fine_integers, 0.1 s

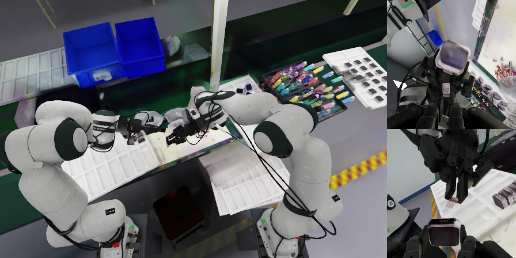R 417 134 172, -30 89 -34, 88 12 -45, 47. L 456 159 219, -7 -97 -25, 65 14 -75, 13. Camera -104 3 1147, 52 0 -86, -4 -100 -2
41684,13352,17228,-14997,-12513,-5009,4728,45580,15904,21893,8256,20635,-16472,1290

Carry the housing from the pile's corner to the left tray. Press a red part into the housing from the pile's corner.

42786,13966,17023,-15113,-12510,-5407,756,45707,15796,21680,8339,20618,-16499,37
